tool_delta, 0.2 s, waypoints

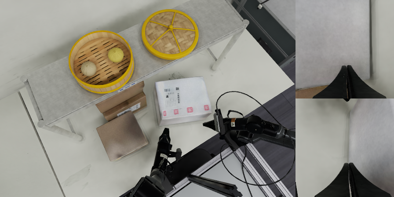R 286 997 187, -75 65 12, -19 -38 90, 0. L 94 1018 158, 22 35 91, 2 93 -36, 0. Camera 1099, 0 95 31, 100 0 0

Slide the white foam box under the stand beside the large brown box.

R500500500500500500500 L500500500500500500500
